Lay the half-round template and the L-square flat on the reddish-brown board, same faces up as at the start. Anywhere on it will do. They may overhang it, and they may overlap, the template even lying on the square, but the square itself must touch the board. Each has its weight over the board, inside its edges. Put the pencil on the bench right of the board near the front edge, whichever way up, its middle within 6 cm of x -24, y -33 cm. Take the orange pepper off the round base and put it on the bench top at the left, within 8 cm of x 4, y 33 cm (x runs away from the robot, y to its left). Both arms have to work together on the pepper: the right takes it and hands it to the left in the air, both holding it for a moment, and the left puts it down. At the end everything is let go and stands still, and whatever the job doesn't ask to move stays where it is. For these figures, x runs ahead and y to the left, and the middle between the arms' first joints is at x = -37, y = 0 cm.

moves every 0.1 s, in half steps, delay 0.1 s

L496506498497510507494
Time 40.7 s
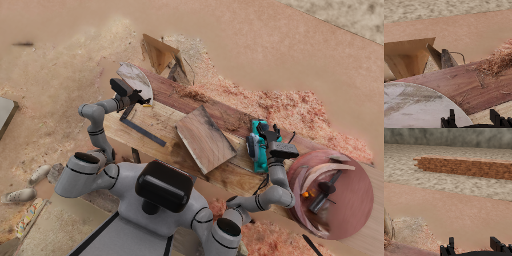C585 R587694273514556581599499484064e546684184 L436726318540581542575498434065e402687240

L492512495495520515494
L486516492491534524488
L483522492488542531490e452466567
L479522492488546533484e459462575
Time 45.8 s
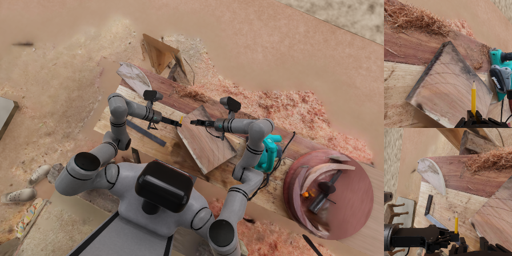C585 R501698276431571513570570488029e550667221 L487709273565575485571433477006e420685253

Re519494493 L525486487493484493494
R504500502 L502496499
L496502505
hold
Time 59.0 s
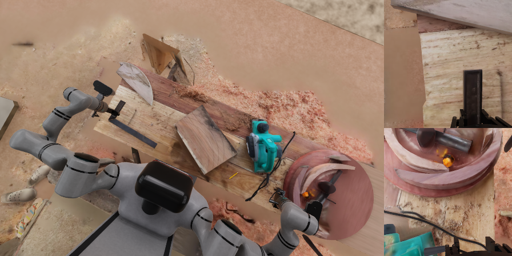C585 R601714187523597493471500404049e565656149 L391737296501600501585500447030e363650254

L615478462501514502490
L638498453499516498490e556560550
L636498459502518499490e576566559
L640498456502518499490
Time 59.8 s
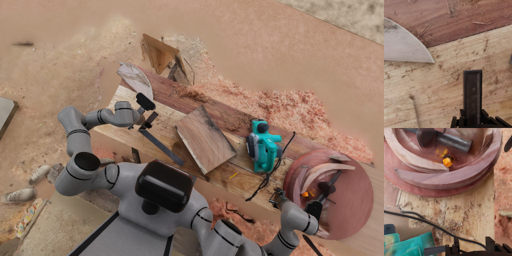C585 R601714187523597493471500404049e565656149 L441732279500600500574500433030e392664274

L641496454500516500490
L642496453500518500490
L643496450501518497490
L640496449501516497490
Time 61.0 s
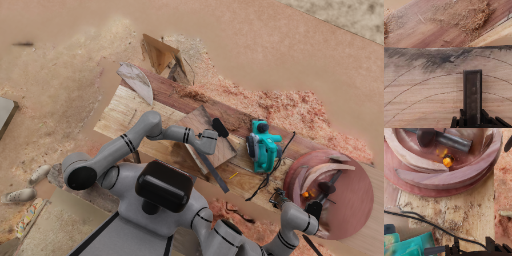C585 R601714187523597493471500404049e565656149 L515735254500600500554500416030e464653266

L504530495
L500516493
L501506497
L499504498
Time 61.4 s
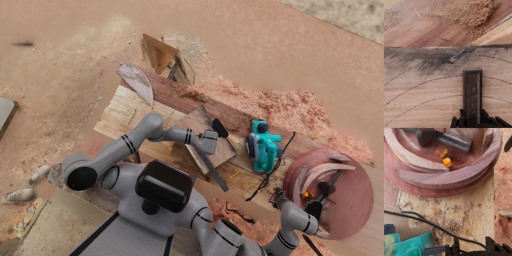C585 R601714187523597493471500404049e565656149 L515740254500600500554500416030e464653264

L499504498
L501504497
L501504497
L499504498
L499504498
L501504497
L501504497
L499504498
L499504498
L501504497
L501504497500500500515
L499504498500500500515
L499504498500500500514
hold
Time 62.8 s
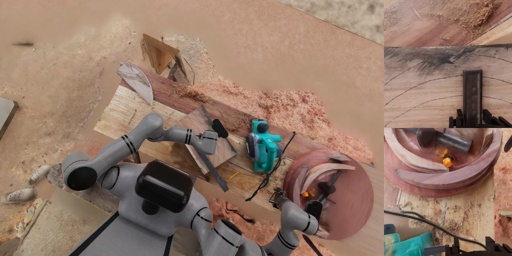C585 R601714187523597493471500404049e565656149 L515741254500600500554500416041e464653264

hold
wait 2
L500468500
L500438500
L477432524502518499500
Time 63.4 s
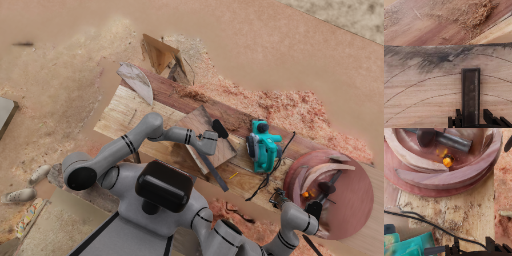C585 R601714187523597493471500404049e565656149 L515737253500600500554500416044e463652266

L452440544500534500500
L420470572501546502505e427480584
L405496589500558500505e405488586
L394508595500560500506
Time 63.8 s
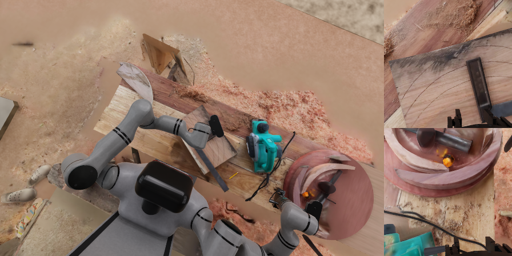C585 R601714187523597493471500404049e565656149 L504728262501600500526500403046e454649278

L396508594500558500500
L396508590501558502506
L396508590501558502500
L396508590500560500506
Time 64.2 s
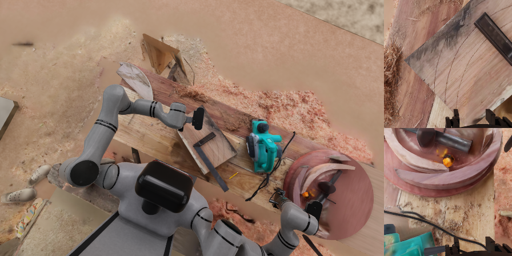C585 R601714187523597493471500404049e565656149 L481729282501600500472500404053e430647290

L396506590500560500500e391492513
L393506589501558502505e399492503
L393508586501558502500
L395510588500558500505
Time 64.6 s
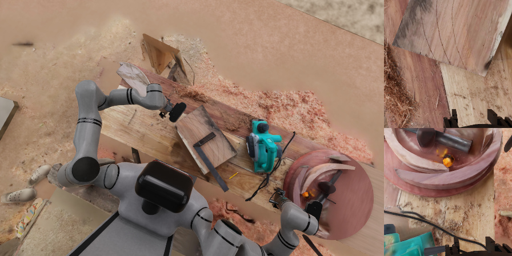C585 R601714187523597493471500404049e565656149 L461731300500600500430500429059e410645292

L396512587500558500500
L400520582500532500500
L406528576500508500500
L426528559
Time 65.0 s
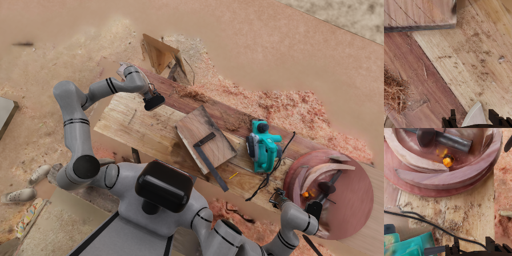C585 R601714187523597493471500404049e565656149 L443735315500600500413500451062e399642291

L447524544
L478512521
L494504506
hold
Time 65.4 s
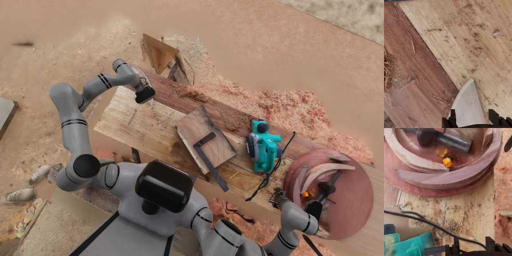C585 R601714187523597493471500404049e565656149 L434738323500600500413500450062e396643289

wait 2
L502520499
L502544499
L498548497
L498540497
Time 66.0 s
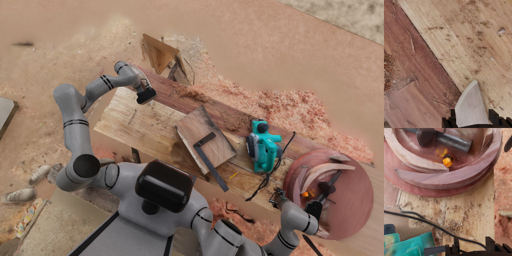C585 R601714187523597493471500404049e565656149 L434743323501600500413501450062e397646289

L499536498
L499536498
L499522498
L499508498
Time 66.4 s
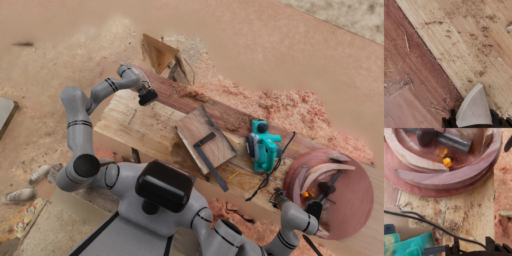C585 R601714187523597493471500404049e565656149 L435750322501600500413501450062e399649288

L498500501500498500460
L498500501500498500460
L498500501500500500460
L497500499498500501460
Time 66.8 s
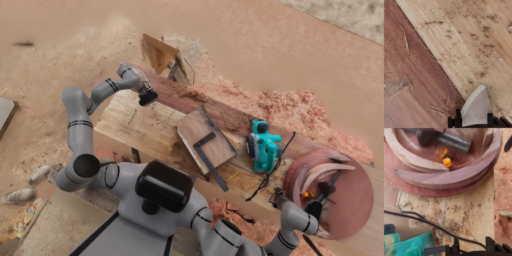C585 R601714187523597493471500404049e565656149 L435751322501600500413501450044e399650288

L497500499498500501460
L498500501501500502460
hold
hold
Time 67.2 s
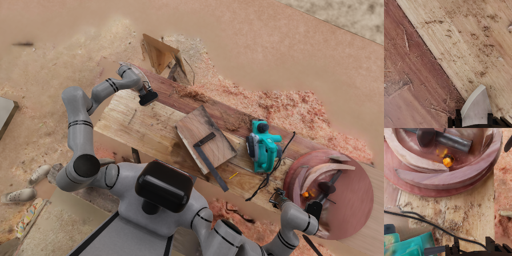C585 R601714187523597493471500404049e565656149 L435751322500600500413500450045e399650288

hold
hold
L504472500490498495490
L507444500479498489490
L532436495480490486490
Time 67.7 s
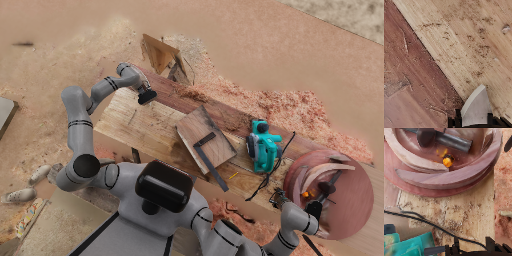C585 R601714187523597493471500404049e565656149 L434748322502600495413499451045e400649289

L551444487484486489490
L564454482488484488490
L567460480490482487490
L568462477492484486490
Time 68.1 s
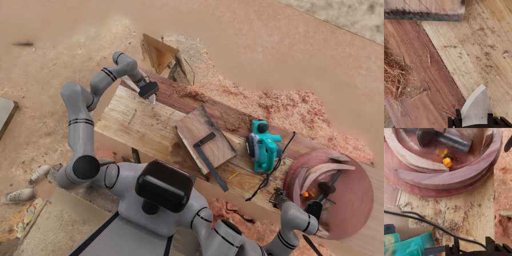C585 R601714187523597493471500404049e565656149 L443737320511598485419500441044e403645291

L567460480493484485490
L567460480493482485490
L565460479495480484490
L564458477496480482490
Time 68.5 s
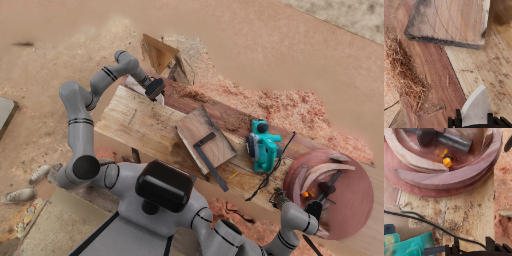C585 R601714187523597493471500404049e565656149 L457730315523596482428504431044e403644291

L560458480497478480490
L561462477498476482490e478516488
L563466476499478484490e483522487
L566478474502478487490
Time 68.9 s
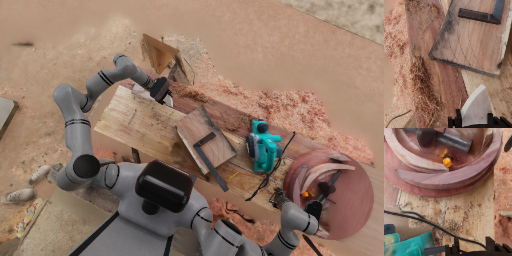C585 R601714187523597493471500404049e565656149 L469722310537592485441511420044e398645290

L569484472504476491490
L570488469505476492490
L570492469503478493490
L573494469504478495490
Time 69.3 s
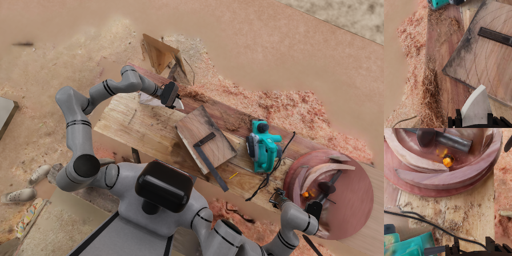C585 R601714187523597493471500404049e565656149 L482719305544590495458515410044e399648289

L576496470503478498490
L577496469503478498490
L576494467501478497490
L576494463501478497490e572526496
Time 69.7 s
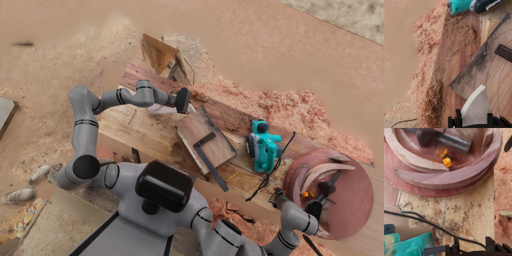C585 R601714187523597493471500404049e565656149 L498719298544589505478516404044e410652289

L574494464499476498490e578528490
L574494457496474498490
L571492454495472496490
L553494441493474497490
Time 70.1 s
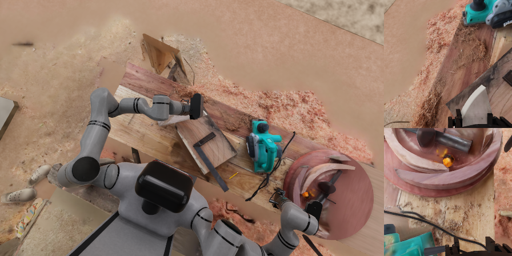C585 R601714187523597493471500404049e565656149 L510718293543589512497514401044e423656288

L540496431493476497490
L535522450492486510490
L537544473489496523490
L531556493488498533490
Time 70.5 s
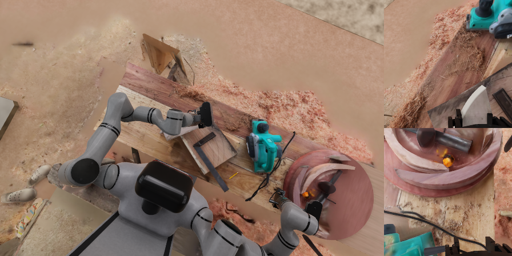C585 R601714187523597493471500404049e565656149 L517722284537592513511509401043e437657283

L530556491486500534490
L525548492488500526490
L522538489491502520490
L519536488491502512490
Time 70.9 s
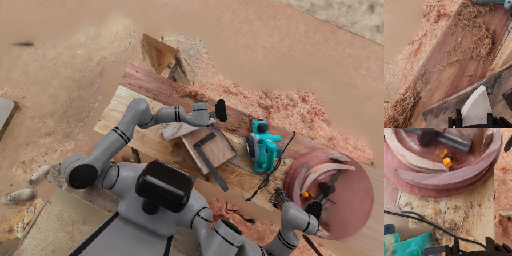C585 R601714187523597493471500404049e565656149 L520733284514599505510504401043e456651276

L517536490491500505490
L515522491
L511506491
L509498492
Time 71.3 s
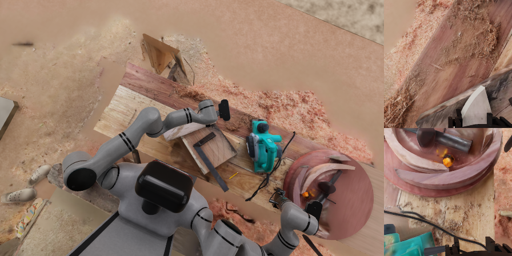C585 R601714187523597493471500404049e565656149 L522739284509600502510501400043e465647268

L507498496
L505498497
L504498495
L504498495
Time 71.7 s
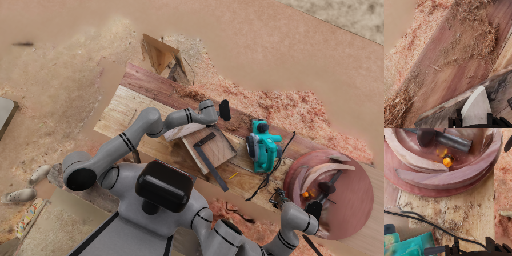C585 R601714187523597493471500404049e565656149 L523739283510599501509500400043e465647268

hold
hold
hold
R528508497501504497500 L500500500500500500521
R559516492501508494500 L500500500500500500521
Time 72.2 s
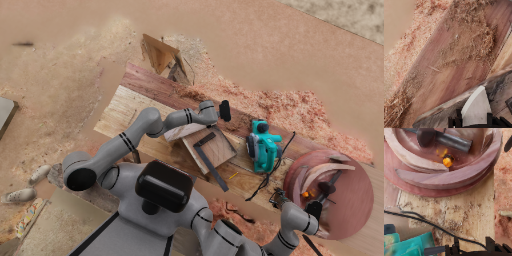C585 R602714187523597493470500405049e566656149 L523739283510599501510500400043e465648268

R593524487501512490500 L500500500500500500519
R614528487503514489500 L500500500500500500506
R627530485503516486500 L498474501
R633530487503516486500 L498448501
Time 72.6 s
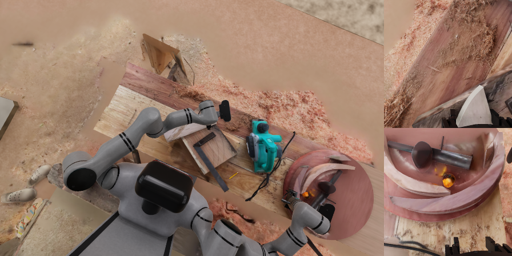C585 R621719184528596492462504408049e567655151 L523738282510599501510499400063e463648269

R628528487503516486500 L472432512502500492500
R622526488503516486500 L444426516504500483500
R595520494504512491500 L411438531505498481500e357520592
R572514498502508492500 L403450534504498479500e353516569
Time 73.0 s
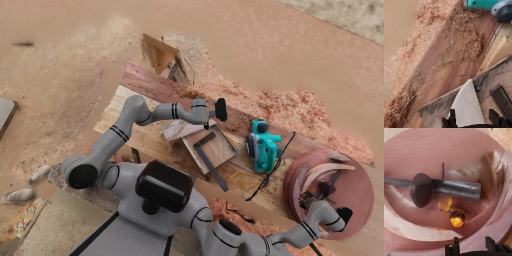C585 R645726180535593490452509413049e573655159 L517724282519598501509500400063e450649280

R539506502 L420464526501498483500
R514500503 L438472522502498487500
R504498502 L470486512502498492500
L487498506
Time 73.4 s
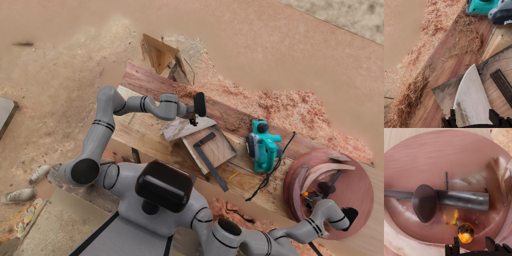C585 R652727180537592490450511414049e575654164 L503716287531595503510500400063e429651289

hold
hold
hold
R511518498
R518538496
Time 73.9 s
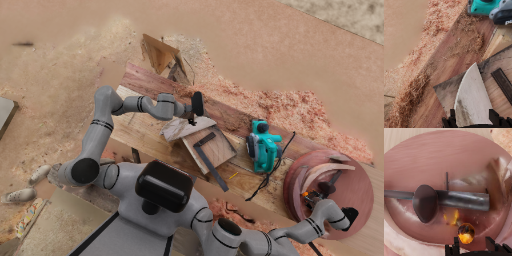C585 R653728180538592490450511414049e575654165 L503716287531595503510500401063e427652289

R517548497
R514546501
R514542501
R514542501
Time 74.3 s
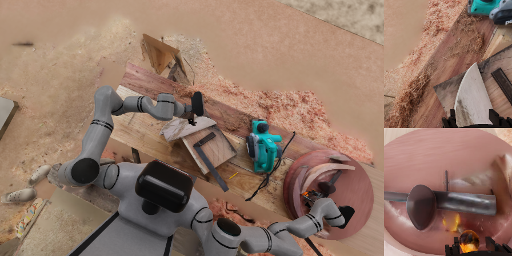C585 R657736179538592489450511414049e576654169 L503717287531595503510500401063e427652289

R507526503
R499510506
R498502504501500502460
R498502504501500502460
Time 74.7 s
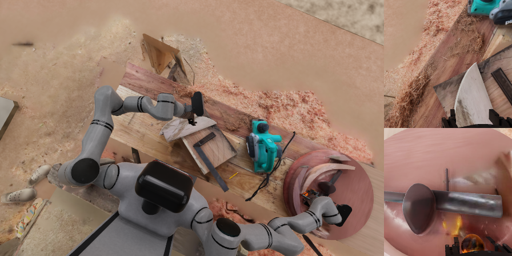C585 R658740178538592489450510414044e577654173 L503717287531595503510500401063e427652289

R499500503501500502462
R499500503500500500470
R501500502500500500470
R498502497500500500470
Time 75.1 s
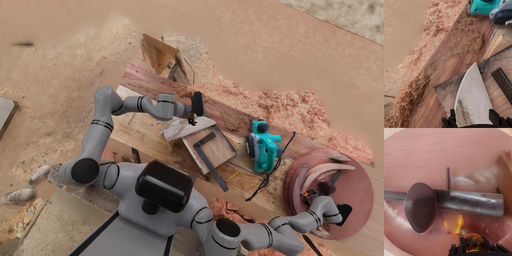C585 R658740179538592490450511414030e577654174 L503717287531595503510500401063e427652289

R496502498
hold
R496504498
hold
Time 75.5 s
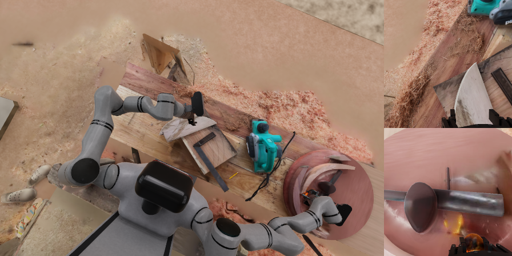C585 R658740179538592490450511414030e577654174 L503717287531595503510500401063e427652289

hold
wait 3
R498466501 L493492500488494496500
R497434502 L485482498475488490500
R482398509500498504490 L474474500459478483500
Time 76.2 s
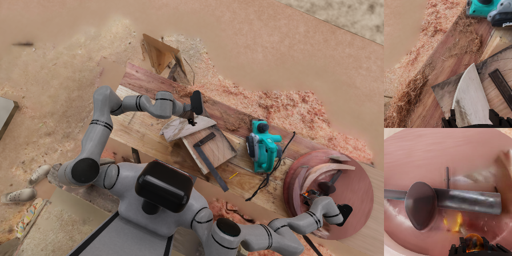C585 R657736180537592490450511414030e577653172 L502715286534594499512494401063e424653289

R464382518501498509490 L467468497450474479500
R435394540506496517490 L463464497444470478500
R408416556508494525490 L464462494442470475500
R394428568509492530490 L462462495442468475500
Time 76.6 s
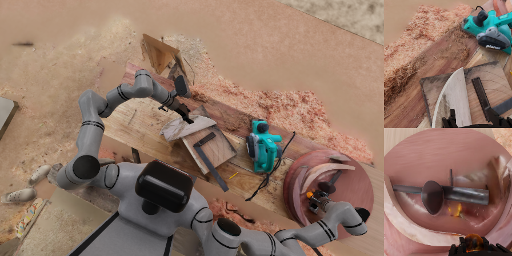C585 R646716186528596494451509413030e579647166 L497708285550582474525458413063e411657287

R396428571509492530490 L461464494440468476500
R396426575509492530490 L463462492440470476500
R396426575509492530490 L463460492440472476500
R393432578511492529490 L469460491442472475500
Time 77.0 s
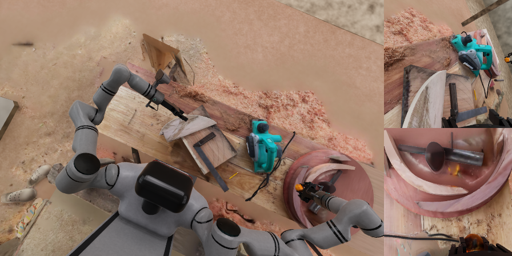C585 R624702200506600500453503412030e582641170 L490700284571557458530422444063e399664279

R390438577511492529490 L471460492441470473500
R386450577512492530490 L482464490448474476500
R379460579513492532490 L491470489454478479500
R374476577514494531490e500500512 L515468482474488488500
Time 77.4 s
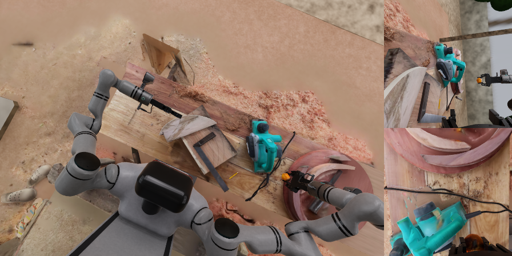C585 R598690218481598509456500410030e583640178 L485692283588524458520403487063e394671270

R375484575516496530490 L532466476491496496500
R375496575517496532490 L526474484e512512493
R370502575515496533490 L507494496e511508495
R368504576514496531490e485544514
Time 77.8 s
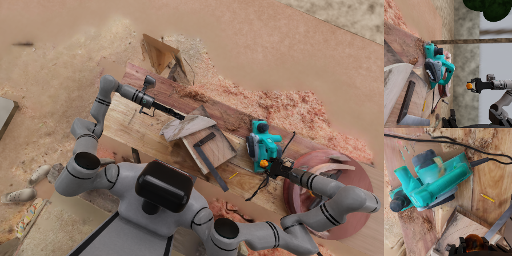C585 R576689231463591518456500410030e582644181 L489687280589521459519402491063e394674267

R367504577517496532490e484540508
R369504573517498532490
R371506572515498533490
R369504573515498533490
